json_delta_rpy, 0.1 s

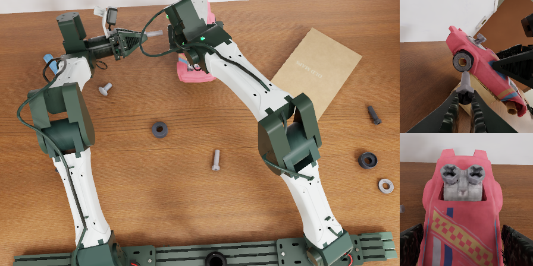R 560 20 143, 71 -1 -70, 0 -100 1, 88. L 581 169 108, 28 -96 -8, -73 -26 63, 18. Camera 16 28 886, 33 -1 -94, -5 -100 -1

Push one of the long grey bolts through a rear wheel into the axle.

{"right": {"rotation": {"roll": 0.0, "pitch": 0.1, "yaw": 1.0}, "grip": 0.79}, "left": {"rotation": {"roll": -3.2, "pitch": 11.1, "yaw": 0.5}, "grip": 0.04}}
